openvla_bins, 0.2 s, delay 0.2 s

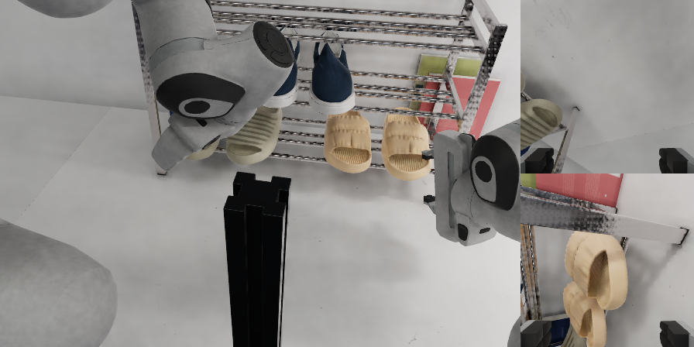R 328 9 884, -32 -23 92, 14 95 28, 78. L -122 -51 792, -50 40 77, -56 53 -64, 77. Camera 704, 0 -77 -64

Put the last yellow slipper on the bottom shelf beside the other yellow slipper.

128 128 128 128 128 128 255 128 128 128 128 128 128 255
